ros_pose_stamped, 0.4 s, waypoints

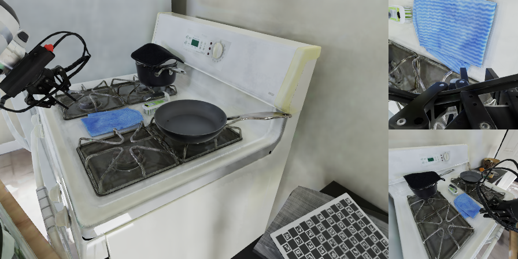R 332 233 90, 58 -6 -81, -81 8 -58, 29. Camera 67 -472 415, 66 53 -53, 65 -76 3
pose: {position: {x: 0.3318, y: 0.2325, z: 0.0898}, orientation: {x: -0.638, y: 0.707, z: -0.229, w: 0.203}}
gripper: {position: 0.0290}

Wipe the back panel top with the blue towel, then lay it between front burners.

pose: {position: {x: 0.3293, y: 0.2289, z: 0.1228}, orientation: {x: -0.646, y: 0.696, z: -0.233, w: 0.211}}
gripper: {position: 0.0303}
